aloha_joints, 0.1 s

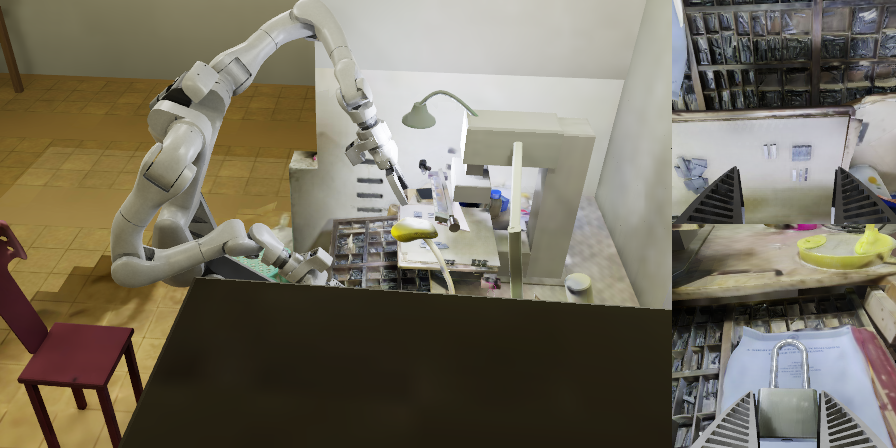R joints -107 -13 -13 -146 25 -48 -37, 428 -186 -8, 80 -8 -60, -10 -100 0, 53. L joints -58 42 126 -121 14 -10 -61, 544 99 204, 45 0 -89, 0 100 1, 78. Camera 514 -1551 1217, -8 82 -56, 99 10 0
[-1.005, 0.729, 2.200, -2.105, 0.247, -0.175, -1.062, 0.65, -1.871, -0.234, -0.226, -2.540, 0.434, -0.841, -0.647, 0.44]

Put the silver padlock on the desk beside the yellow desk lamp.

[-1.005, 0.729, 2.200, -2.105, 0.247, -0.175, -1.062, 0.67, -1.764, -0.263, -0.046, -2.629, 0.579, -1.075, -0.548, 0.10]
